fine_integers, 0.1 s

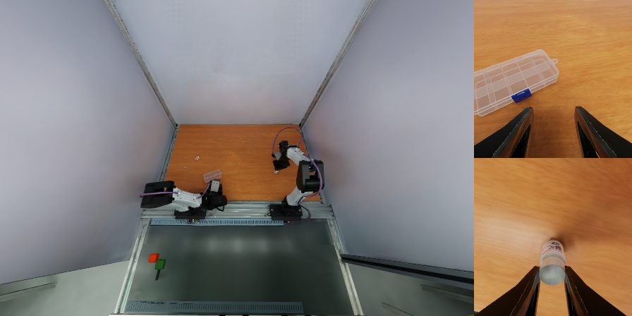R 279 -285 56, -1 6 -100, 28 -96 -6, 23. L 161 139 50, 86 -14 -49, -15 -99 2, 41. Camera -162 6 967, 50 0 -86, 0 -100 0
27855,-28534,5573,-30513,-4438,52,2289,16137,13942,5029,26303,-1873,15321,4089

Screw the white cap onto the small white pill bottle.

28035,-29390,5417,-30892,-4497,7,0,16373,14922,4885,26503,-1786,15745,3994
